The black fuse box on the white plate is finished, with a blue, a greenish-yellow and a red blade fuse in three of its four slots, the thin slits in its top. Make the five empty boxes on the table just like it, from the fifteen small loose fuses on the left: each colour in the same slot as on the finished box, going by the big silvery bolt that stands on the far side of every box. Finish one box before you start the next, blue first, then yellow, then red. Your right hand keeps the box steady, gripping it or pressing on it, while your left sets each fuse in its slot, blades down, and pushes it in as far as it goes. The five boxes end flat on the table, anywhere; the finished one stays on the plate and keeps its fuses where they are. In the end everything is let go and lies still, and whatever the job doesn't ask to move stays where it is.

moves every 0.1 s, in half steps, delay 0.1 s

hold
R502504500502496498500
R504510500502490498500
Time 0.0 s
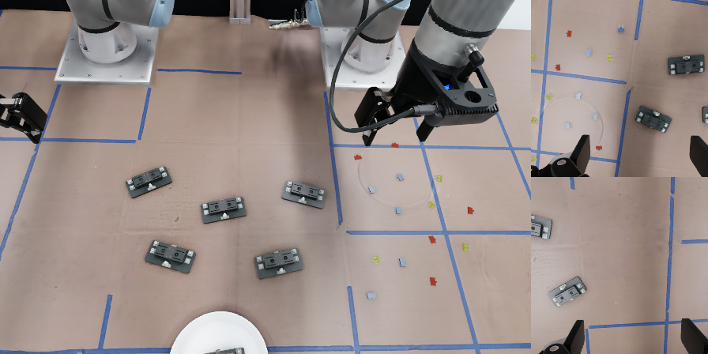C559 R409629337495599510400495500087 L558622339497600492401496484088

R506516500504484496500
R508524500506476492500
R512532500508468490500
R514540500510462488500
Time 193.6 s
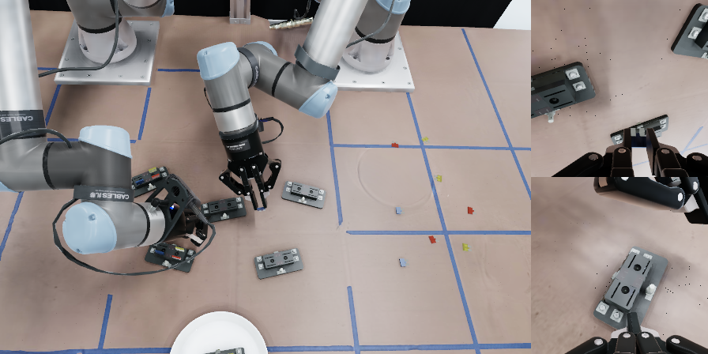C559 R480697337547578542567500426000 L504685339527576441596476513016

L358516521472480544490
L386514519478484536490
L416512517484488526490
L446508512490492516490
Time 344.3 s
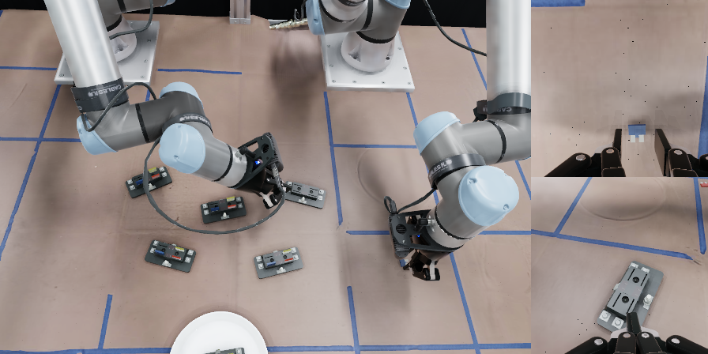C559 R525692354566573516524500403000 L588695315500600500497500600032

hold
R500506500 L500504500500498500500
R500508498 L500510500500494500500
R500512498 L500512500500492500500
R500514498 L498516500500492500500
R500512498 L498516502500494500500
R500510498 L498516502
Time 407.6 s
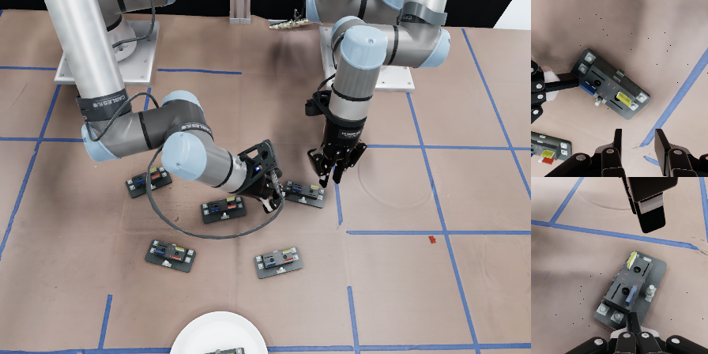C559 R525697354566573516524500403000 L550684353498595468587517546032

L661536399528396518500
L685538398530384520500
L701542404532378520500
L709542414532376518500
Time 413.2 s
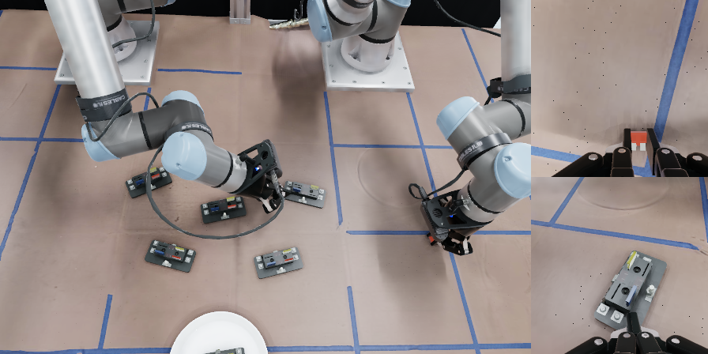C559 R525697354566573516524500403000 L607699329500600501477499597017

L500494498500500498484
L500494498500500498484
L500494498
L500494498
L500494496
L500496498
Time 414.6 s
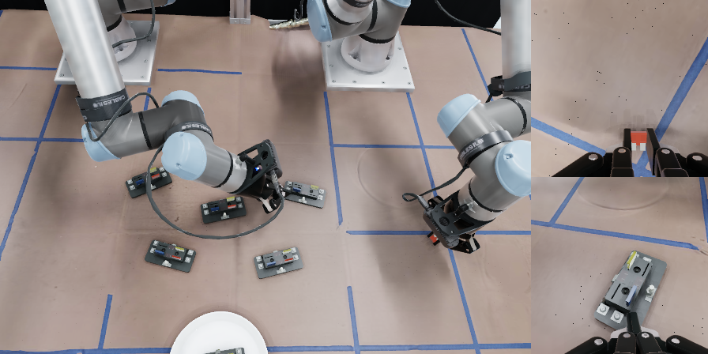C559 R525697354566573516524500403000 L607697329500600500444500583017

L500506500500464500490
L500506500500482500490
L500508500500492500490
L500506500
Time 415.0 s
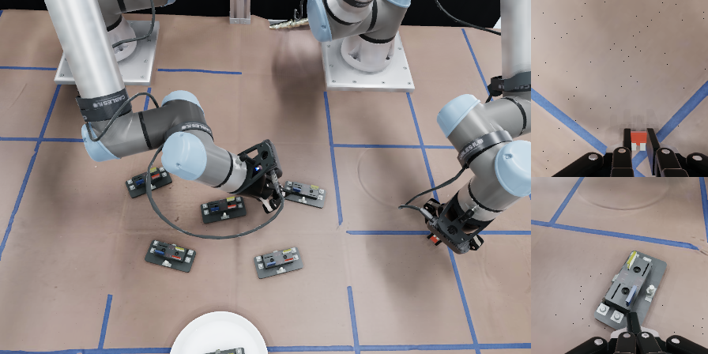C559 R525697354566573516524500403000 L607698329500600500432500574017

L500506502500498502516
L500506502500500502516
L500506502500500502516
L500504502500500500516
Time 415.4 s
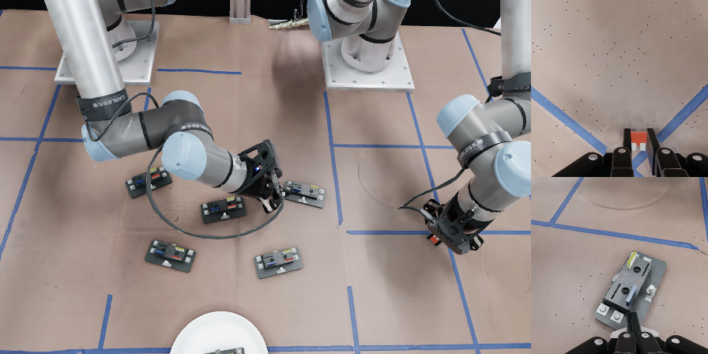C559 R525697354566573516524500403000 L607698329500600500432500573017

L500496502500500500515
L500488502
L500484502506514506500
L498482502512530510500
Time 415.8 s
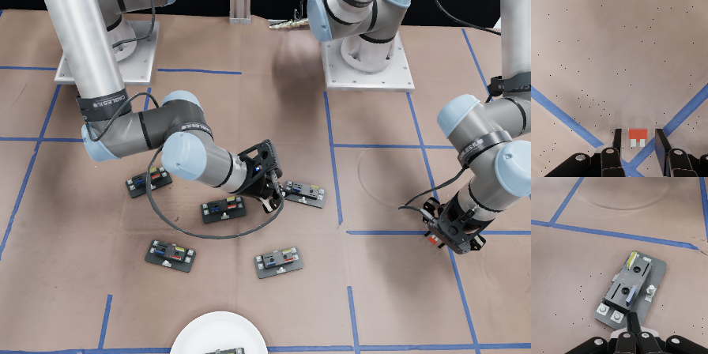C559 R525697354566573516524500403000 L607697329500600500432500573033

L498484500516544516500
L498488500520552518500
L498496502522556520500
L498500502524558522500
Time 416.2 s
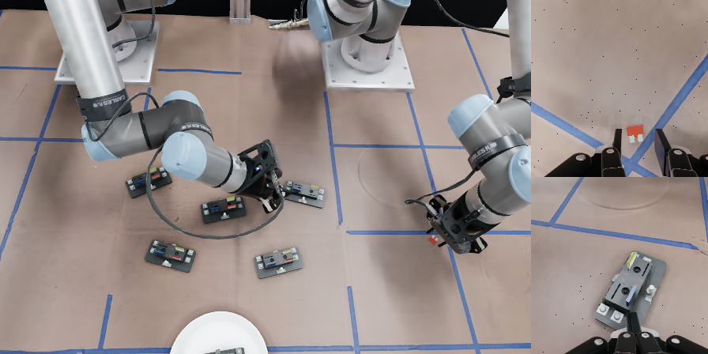C559 R525697354566573516524500403000 L607695329495600507447491584032

L498500502524560522500
L498500502524560522500
L498500502524560522500
L498502502522560522500
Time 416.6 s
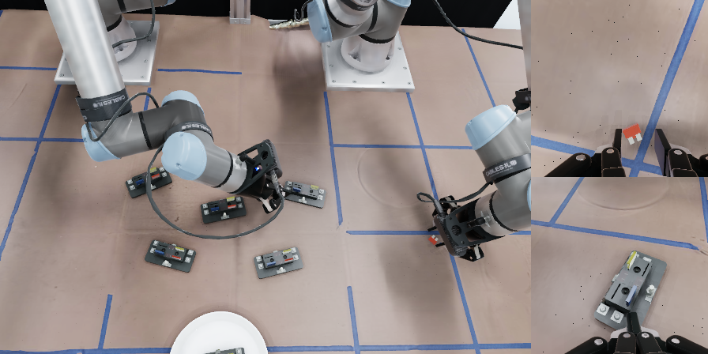C559 R525697354566573516524500403000 L607695329489598519470479593032

L498502502522560522500
L498502502522562522500
L500502502524562522500
L500502502524562522500
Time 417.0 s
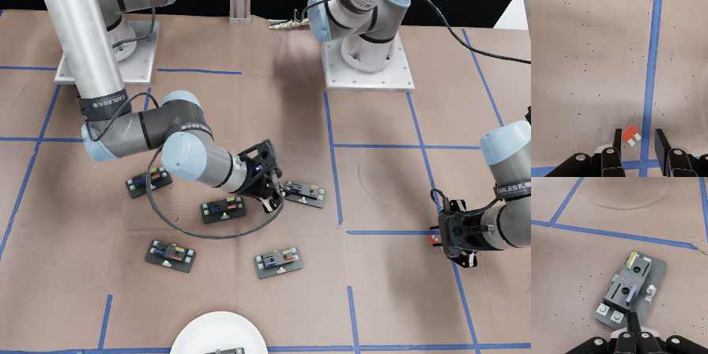C559 R525697354566573516524500403000 L607695329487594531497469595032

L500500502524562522500
L498500502524560522500
L498500502524560522500
L498502502524560522500
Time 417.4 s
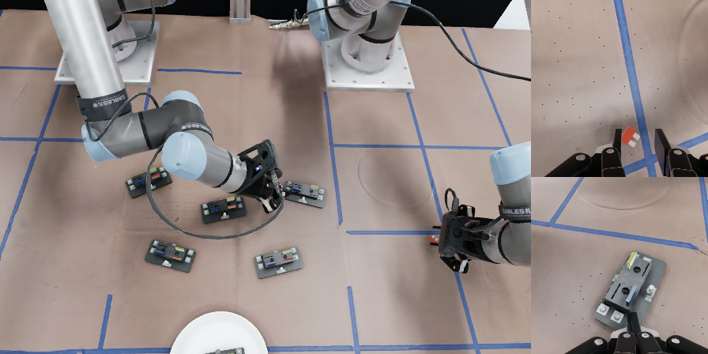C559 R525697354566573516524500403000 L607694330488590543523460589032

L500502502524560522500
L500502502524560522500
L500502502524562522500
L500502502524562522500
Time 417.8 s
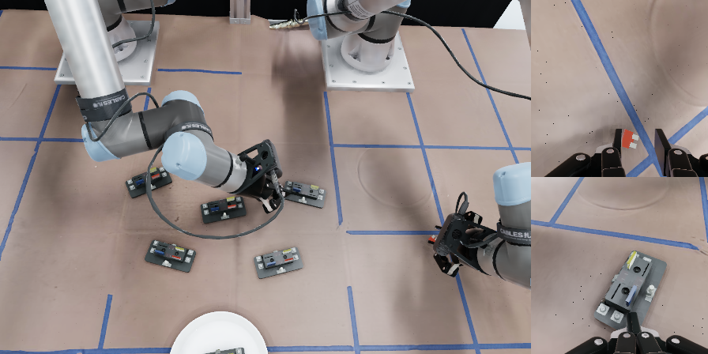C559 R525697354566573516524500403000 L607694330493584554548456576032

L500502502524562522500
L500502502524560522500
L500502502524560522500
L500502500524560522500
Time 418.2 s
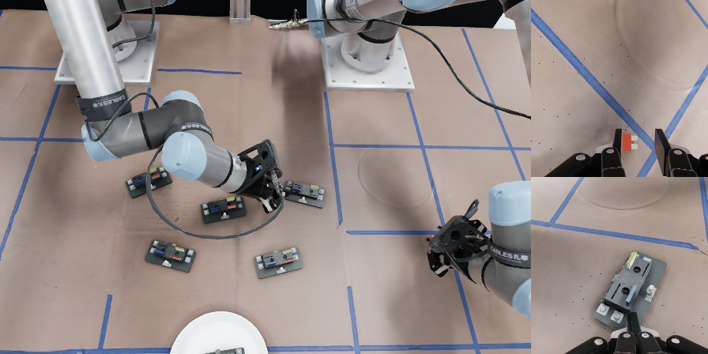C559 R525697354566573516524500403000 L607694330501578562569454556032

L502502500524560522500
L502502500524560522500
L502502500518546516500
L500502500512532512500
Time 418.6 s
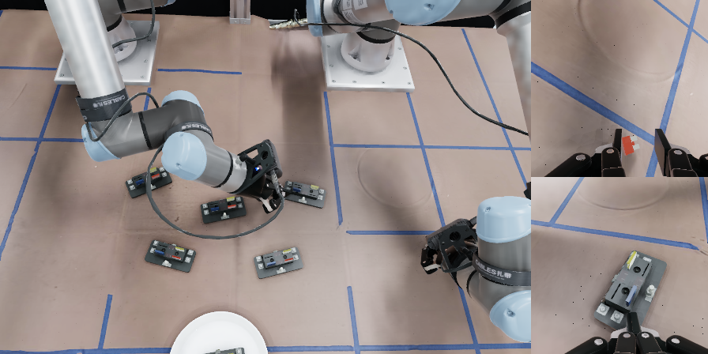C559 R525697354566573516524500403000 L607693330510572568584457533032

L500502500508518506500
L500504500504510504500
L500504502
L500504502
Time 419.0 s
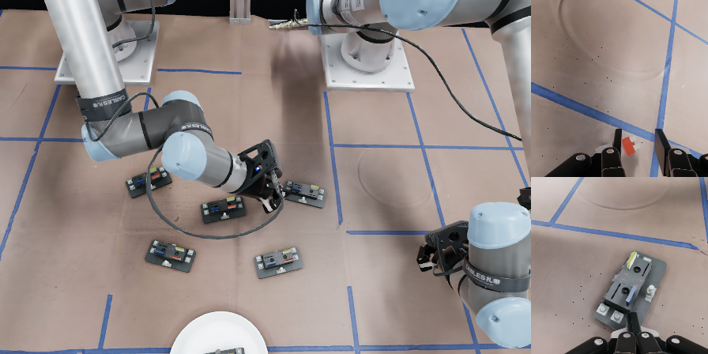C559 R525697354566573516524500403000 L607693330514571569587458525032

L500504502
L500504502
L500504502
L500504502
L500504500
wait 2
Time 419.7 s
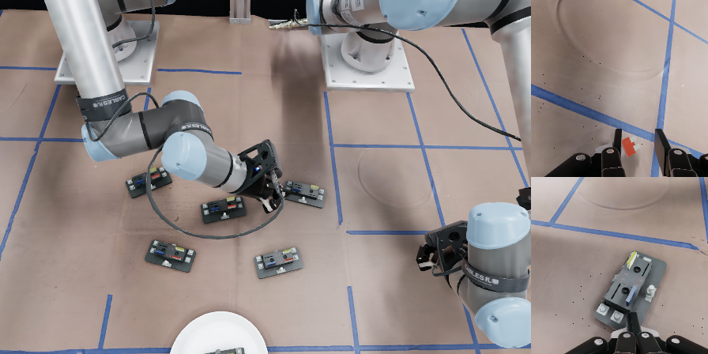C559 R525697354566573516524500403000 L607694330514571569588459524032

hold
L500500500506514504500
L500498500510528510500
L500498498516542514500
L500496498520552518500
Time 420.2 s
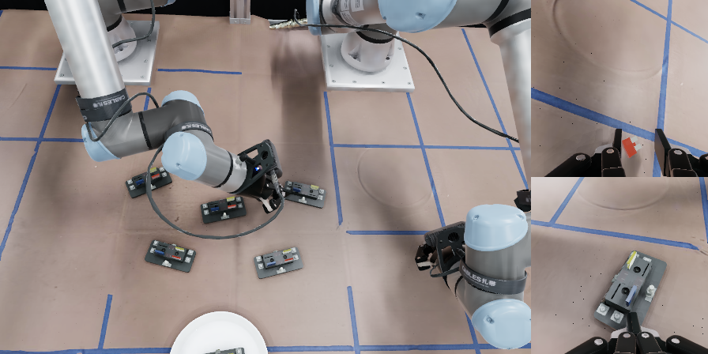C559 R525697354566573516524500403000 L607694330517569570590460517032

L500496498522556520500
L502496498522560520500
L502496498522560520500
L502496498522560520500
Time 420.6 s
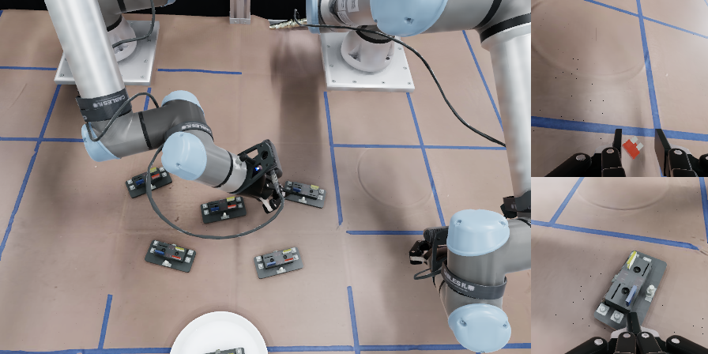C559 R525697354566573516524500403000 L607694330528565571594468492032

L500498498524560520500
L500498498524560520500
L500498498524562520500
L500498498524562522500
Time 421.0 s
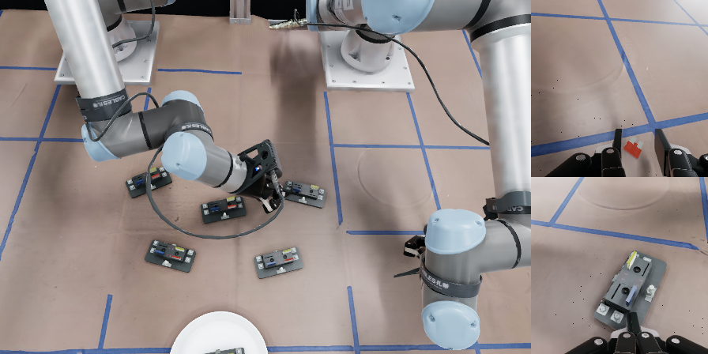C559 R525697354566573516524500403000 L607694330540561568591478466032

L502498498522562522500
L502494496522560522500
L502494496522560520500
L500494496522560520500
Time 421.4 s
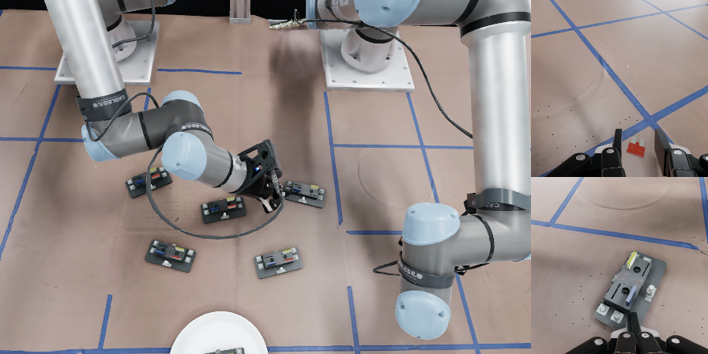C559 R525697354566573516524500403000 L607694329551559562581490442032

L500494498516546514500
L500494498512532510500
L500494498506518506500
L500494498502510502500
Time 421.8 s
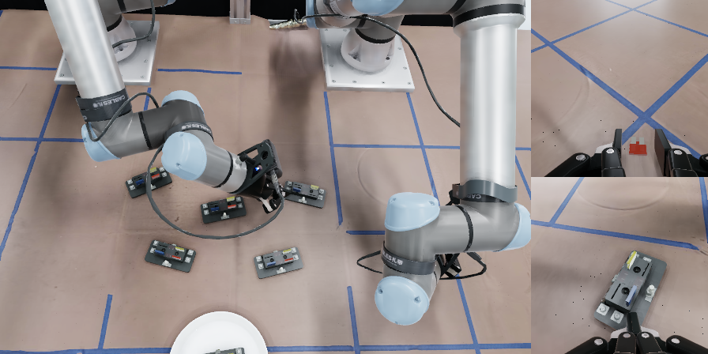C559 R525697354566573516524500403000 L607694329558558556570500428032

L500494498
L500494500
L500494500
L500494500
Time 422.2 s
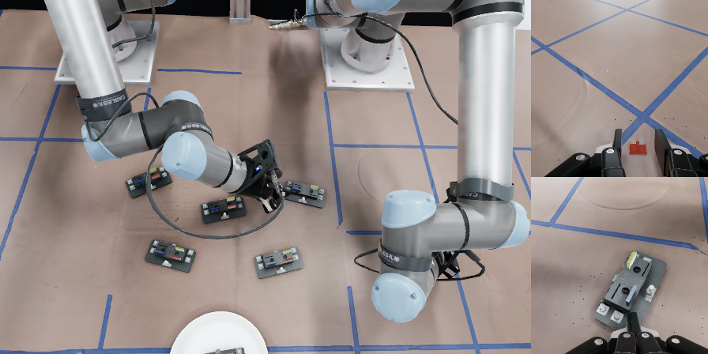C559 R525697354566573516524500403000 L607694329559558555568500427032

L500494500
L500494498
L498494498
L498496498
hold
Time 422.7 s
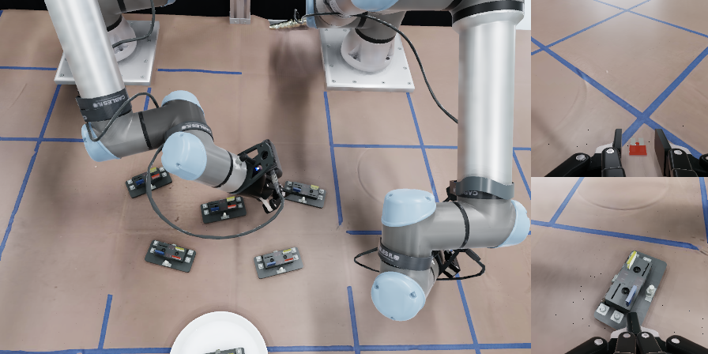C559 R525697354566573516524500403000 L607693329560558555568500427032

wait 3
L500502498500498500494
L502504498500498500494
L502508498500498500494
L502510500
L502514500502498502500
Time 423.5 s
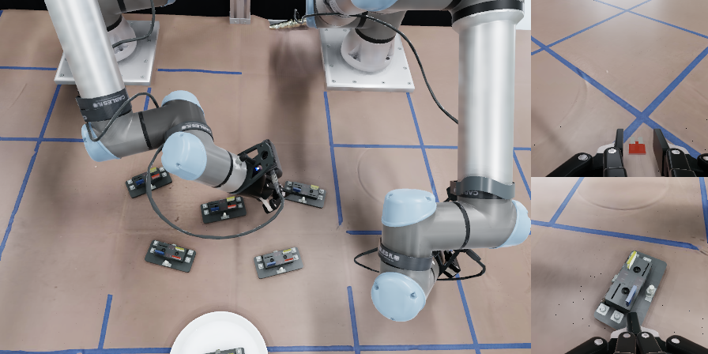C559 R525697354566573516524500403000 L607693329559559555568499427026

L502514500
L502514500502496502500
L502514500
L502514502
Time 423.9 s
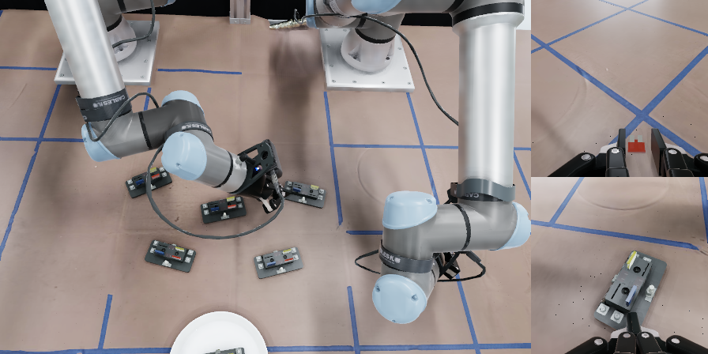C559 R525697354566573516524500403000 L607694328558559556569500428026

L500514502
L500514502
L500514502
L502514502
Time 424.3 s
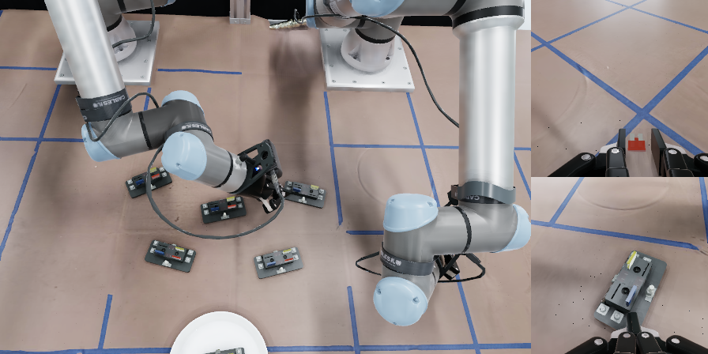C559 R525697354566573516524500403000 L607695329558559556570500428026

L502514502
L502512502
L502512502
L502510502
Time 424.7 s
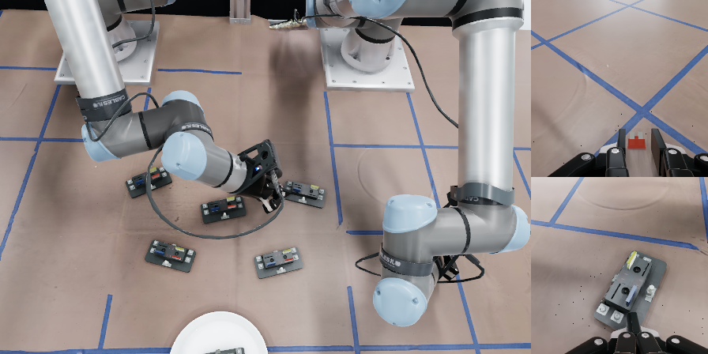C559 R525697354566573516524500403000 L607696328558559556570500428026

L500510502
L500508502
L500508502
L500506502
L502506502
L502506502
L502504502
hold
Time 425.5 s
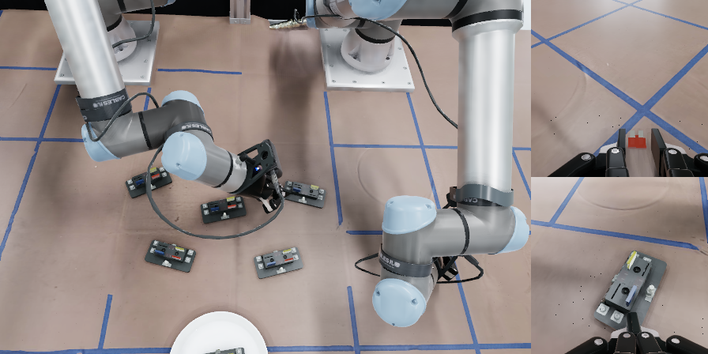C559 R525697354566573516524500403000 L608697329558559557570501428026

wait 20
L500498500
L500494500
L500494500500500500474
L500494500500500500474
L500496498498500500474
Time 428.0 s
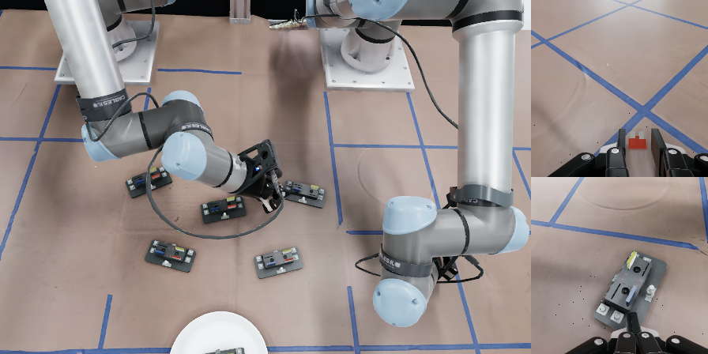C559 R525697354566573516524500403000 L608697329558559557570501428026

L500496498
L500496498498500498482
hold
hold
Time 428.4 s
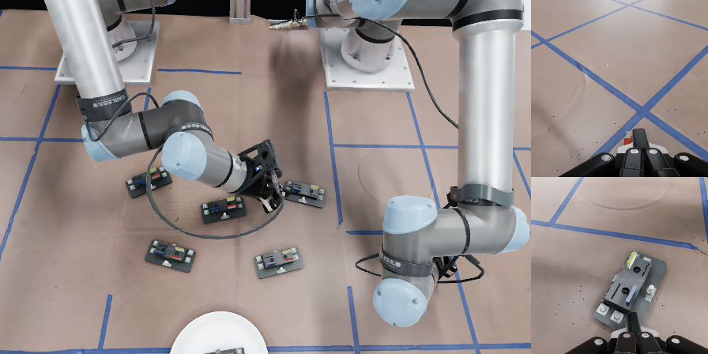C559 R525697354566573516524500403000 L608696329558559557570500428000

hold
hold
hold
hold
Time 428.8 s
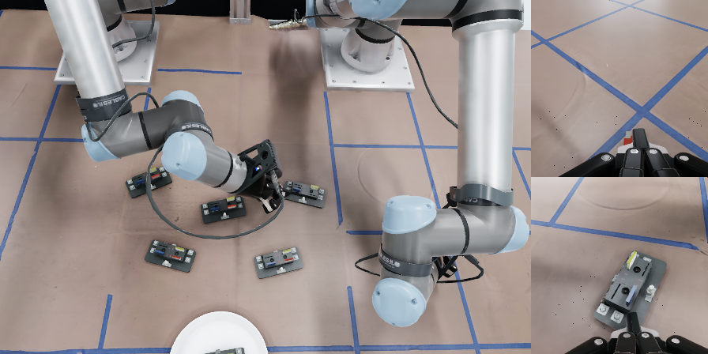C559 R525697354566573516524500403000 L608696329558558556570500428000

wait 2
L500490500
L500482500
L498476500486494504500
L496472500474488506500
L494470500460484510500
L492470500452480512500
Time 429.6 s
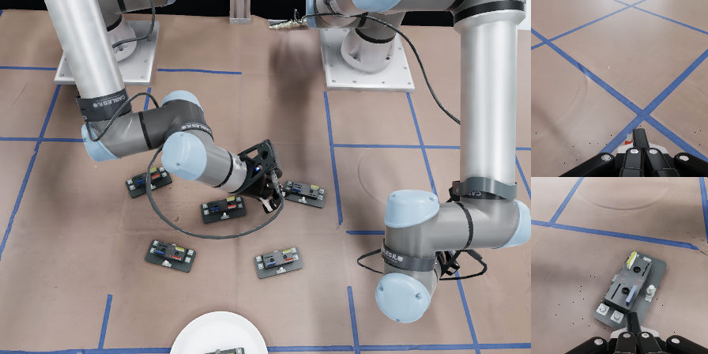C559 R525697354566573516524500403000 L607693329556563554572496430000

L490470500448478514500
L488470502446476516500
L486470502446476518500
L486470502446476518500
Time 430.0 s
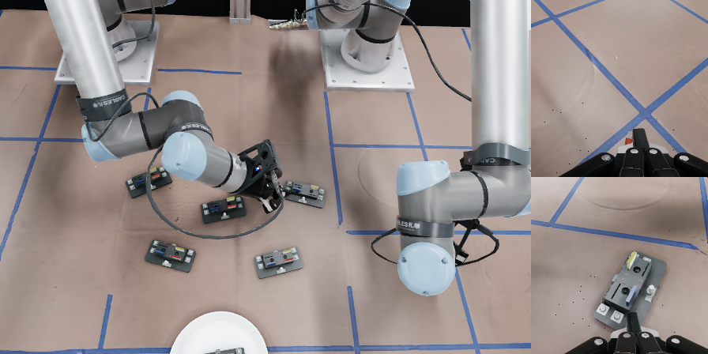C559 R525697354566573516524500403000 L606689329547576544578486439000

L484470502446478520500
L484470502446478522500
L482470502448480524500
L482470502448480526500
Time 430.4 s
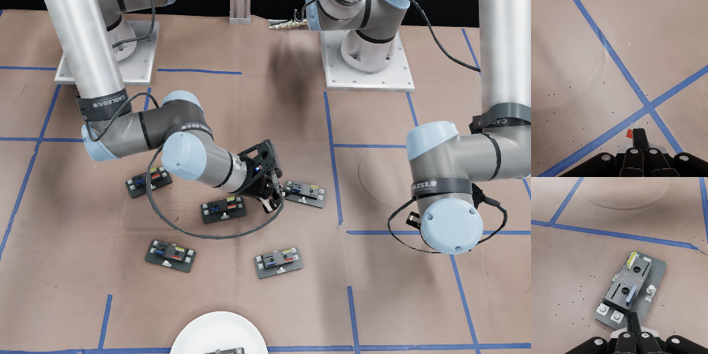C559 R525697354566573516524500403000 L604686329537588529585481451000

L480470502450482526500
L480468502450482528500
L478468502452484530500
L478468504452484530500
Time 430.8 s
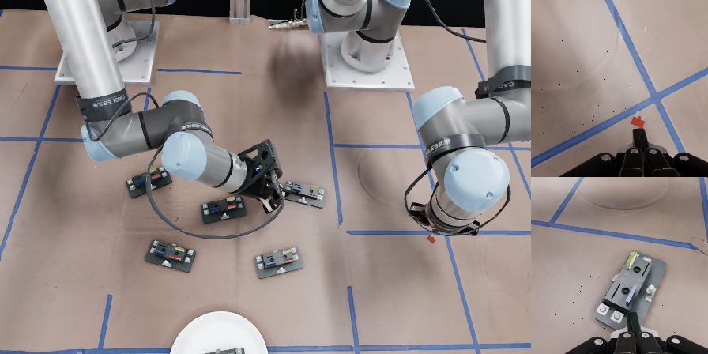C559 R525697354566573516524500403000 L601682330525596512590481461000

L476468504452486532500
L476468504454488532500
L476466504454488534500
L476466504456490536500
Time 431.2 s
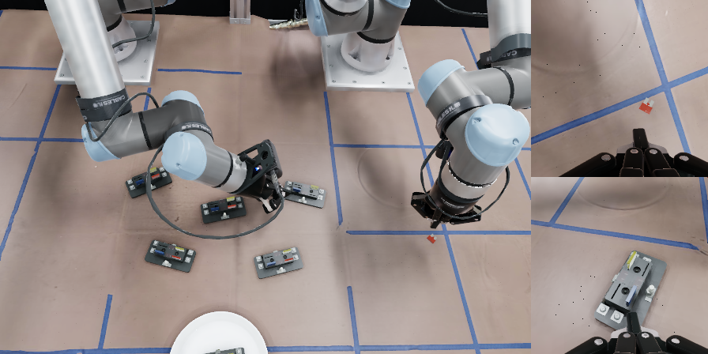C559 R525697354566573516524500403000 L598679330512599494595486470000

L482474504466494528500
L488482502476496520500
L492490500486498510500
L496494500494498506500
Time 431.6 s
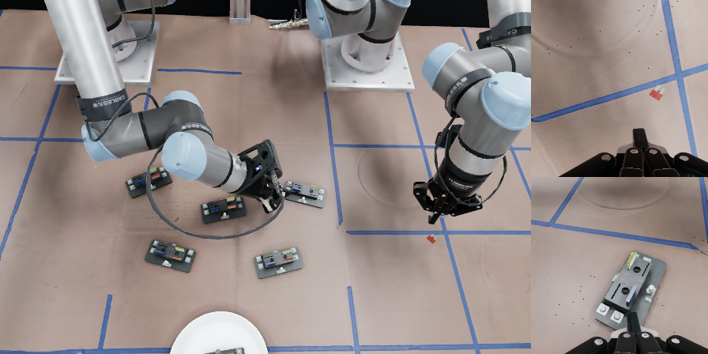C559 R525697354566573516524500403000 L596676331502598481596493474000

hold
hold
hold
hold
